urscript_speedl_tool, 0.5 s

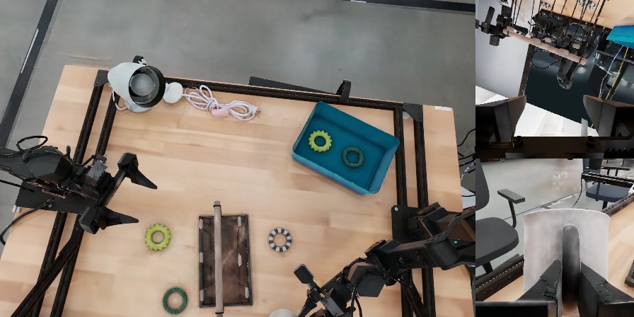R 153 817 -106, -75 26 -60, -62 1 78, 9. L -190 697 140, 94 0 -33, 32 28 90, 80. Camera 910, 2 95 33, 100 -2 0

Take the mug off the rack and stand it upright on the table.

speedl(in_tool([-0.069, 0.001, -0.027, 0.00, -0.12, 0.00]), a=5) # right
rq_move(255) # right
speedl(in_tool([0.000, 0.000, 0.000, 0.00, 0.00, 0.00]), a=5) # left
rq_move(0) # left
